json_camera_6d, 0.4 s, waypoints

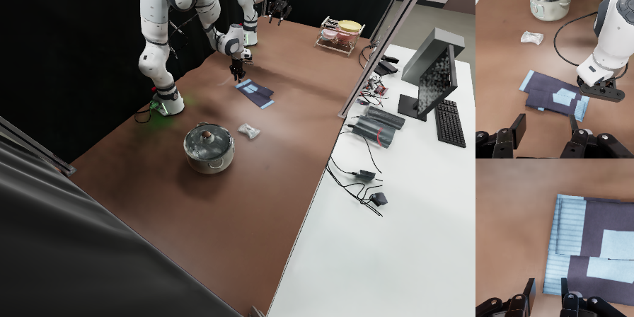R -1 -572 1376, 2 55 84, 74 56 -38, 33. L 225 -833 1156, -33 88 34, -86 -42 27, 55. Camera 881, 0 -55 -83
{"right": {"position": [-0.001, -0.572, 1.376], "rotation": [0.672, -0.625, 0.397, 0.741, 0.556, -0.378], "gripper": 0.033}, "left": {"position": [0.225, -0.833, 1.156], "rotation": [-0.382, 0.203, -0.902, -0.864, -0.424, 0.271], "gripper": 0.055}}

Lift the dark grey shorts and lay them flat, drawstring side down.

{"right": {"position": [-0.001, -0.561, 1.392], "rotation": [0.760, -0.541, 0.361, 0.650, 0.635, -0.417], "gripper": 0.032}, "left": {"position": [0.225, -0.833, 1.156], "rotation": [-0.382, 0.203, -0.902, -0.865, -0.424, 0.270], "gripper": 0.055}}
